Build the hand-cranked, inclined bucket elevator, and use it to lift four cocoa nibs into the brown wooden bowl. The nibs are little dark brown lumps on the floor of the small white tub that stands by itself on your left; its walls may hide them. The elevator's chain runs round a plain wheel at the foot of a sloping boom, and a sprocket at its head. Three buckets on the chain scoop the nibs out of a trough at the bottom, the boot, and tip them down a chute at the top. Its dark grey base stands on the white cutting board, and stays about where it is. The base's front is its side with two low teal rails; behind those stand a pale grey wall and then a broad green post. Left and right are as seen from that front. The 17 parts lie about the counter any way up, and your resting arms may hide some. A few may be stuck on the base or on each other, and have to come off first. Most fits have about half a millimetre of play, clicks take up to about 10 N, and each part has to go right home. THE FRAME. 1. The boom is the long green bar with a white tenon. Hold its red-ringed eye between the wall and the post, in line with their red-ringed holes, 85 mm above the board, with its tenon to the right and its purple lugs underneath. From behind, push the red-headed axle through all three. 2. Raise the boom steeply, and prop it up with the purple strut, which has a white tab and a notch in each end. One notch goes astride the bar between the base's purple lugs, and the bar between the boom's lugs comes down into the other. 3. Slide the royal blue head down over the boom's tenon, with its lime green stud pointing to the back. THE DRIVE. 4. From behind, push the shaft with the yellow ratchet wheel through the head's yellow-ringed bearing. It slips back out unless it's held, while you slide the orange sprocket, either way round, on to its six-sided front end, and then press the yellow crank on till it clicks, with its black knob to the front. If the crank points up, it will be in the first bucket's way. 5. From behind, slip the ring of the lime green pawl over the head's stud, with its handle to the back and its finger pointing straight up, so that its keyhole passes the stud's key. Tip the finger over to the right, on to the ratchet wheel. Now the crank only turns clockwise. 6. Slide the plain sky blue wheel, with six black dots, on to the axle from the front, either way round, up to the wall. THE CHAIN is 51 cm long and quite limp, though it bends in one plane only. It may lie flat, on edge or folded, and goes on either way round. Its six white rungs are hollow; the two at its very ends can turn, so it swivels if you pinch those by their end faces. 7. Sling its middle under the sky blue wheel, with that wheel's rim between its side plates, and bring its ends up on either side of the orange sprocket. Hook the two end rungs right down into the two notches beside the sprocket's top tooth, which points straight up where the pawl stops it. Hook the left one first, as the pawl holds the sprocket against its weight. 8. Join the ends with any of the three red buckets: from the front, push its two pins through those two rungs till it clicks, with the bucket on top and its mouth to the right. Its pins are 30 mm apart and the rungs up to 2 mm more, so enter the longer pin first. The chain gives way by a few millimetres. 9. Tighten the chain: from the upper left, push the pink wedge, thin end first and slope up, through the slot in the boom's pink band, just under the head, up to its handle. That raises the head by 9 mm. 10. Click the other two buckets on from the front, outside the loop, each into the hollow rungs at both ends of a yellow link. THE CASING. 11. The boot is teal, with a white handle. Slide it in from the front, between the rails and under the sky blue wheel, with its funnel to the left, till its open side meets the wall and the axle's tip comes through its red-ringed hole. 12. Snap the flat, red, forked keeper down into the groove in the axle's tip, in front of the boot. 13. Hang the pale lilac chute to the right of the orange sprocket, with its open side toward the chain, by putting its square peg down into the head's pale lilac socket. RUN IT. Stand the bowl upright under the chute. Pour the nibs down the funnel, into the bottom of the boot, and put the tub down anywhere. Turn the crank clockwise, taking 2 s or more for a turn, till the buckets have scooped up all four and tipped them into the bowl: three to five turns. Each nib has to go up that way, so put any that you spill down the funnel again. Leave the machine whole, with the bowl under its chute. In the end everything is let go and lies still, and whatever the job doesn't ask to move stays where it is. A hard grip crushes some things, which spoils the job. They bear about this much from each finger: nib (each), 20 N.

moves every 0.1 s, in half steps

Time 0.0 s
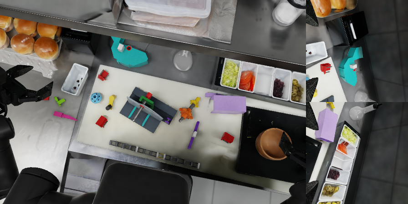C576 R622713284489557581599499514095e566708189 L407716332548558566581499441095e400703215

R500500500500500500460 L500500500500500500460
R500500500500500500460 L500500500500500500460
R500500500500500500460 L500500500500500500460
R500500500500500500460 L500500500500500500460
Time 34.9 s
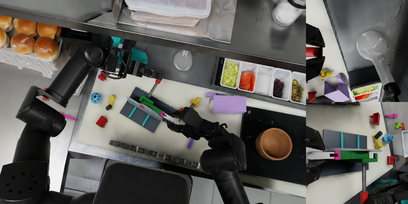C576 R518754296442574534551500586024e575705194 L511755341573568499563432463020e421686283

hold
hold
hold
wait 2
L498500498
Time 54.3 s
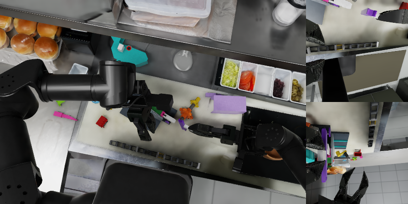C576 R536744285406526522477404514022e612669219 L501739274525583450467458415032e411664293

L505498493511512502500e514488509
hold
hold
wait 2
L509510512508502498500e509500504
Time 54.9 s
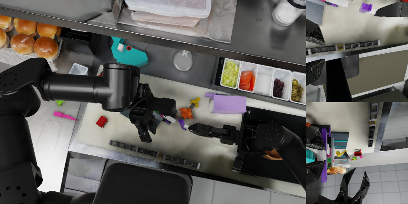C576 R536744285406526522477404514022e612669219 L502739274523585452464462415032e414663295

L530528544526508498500e531496512
L557542580545516498500e560490522
L573542597552522497500e577484524
L569530591550522495500e570482519
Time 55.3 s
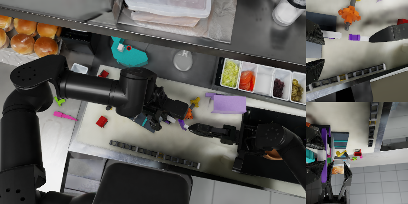C576 R536744285406526522477404514022e612669219 L513747291521595478454490412032e423661298

L546516561534516499500e548486512
L520506524515508501500e524492505
L505502503
hold
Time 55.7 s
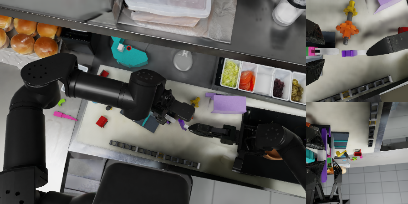C576 R536744285406526522477404514022e612669219 L517748296521597488449500414032e429660299

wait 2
L504512499
L506520499
L503520495
L503518495
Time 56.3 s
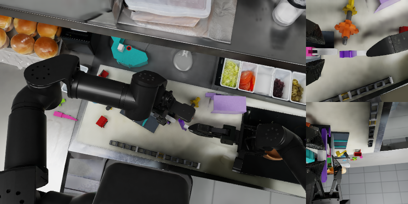C576 R536744285406526522477404514022e612669219 L518751296521597488449500414032e430661299

L505516497
L503514497500498498500
L504512499
L502510500
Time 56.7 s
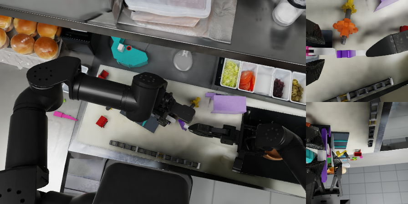C576 R536744285406526522477404514022e612669219 L519754296521597488450500414032e430663298

L502508500
L503508497
L503508497
L502506500500500500474
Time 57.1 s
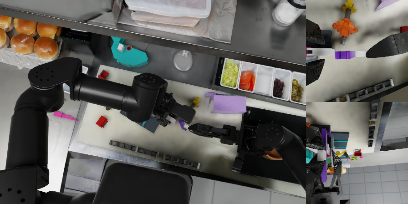C576 R536744285406526522477404514022e612669219 L519755296521597488450500414029e431663298

L500502500500500500474
L500502500500500500481
L500502500500500500492
L500502500500502500492
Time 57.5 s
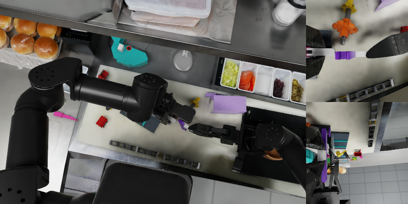C576 R536744285406526522477404514022e612669219 L519755296521597488450500414015e431664298

L500500500500502500492
hold
hold
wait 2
L500488500493500489490
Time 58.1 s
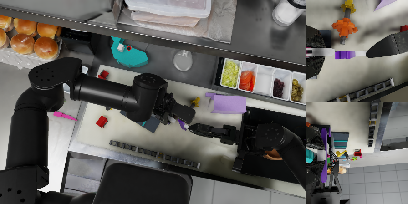C576 R536744285406526522477404514022e612669219 L519755296522597487449500414015e429663298

L500476500487500480490
L498474500487500480490
L498474502487500480490
L497470503487500476490
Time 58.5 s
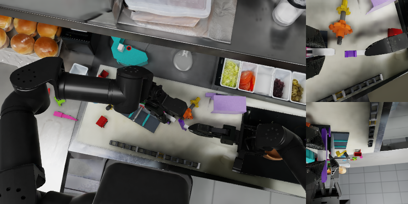C576 R536744285406526522477404514022e612669219 L519750296536591478448500414015e419663296

L497472503489500480490
L495474503489500480490
L495470505487500476490
L493474506487498480490
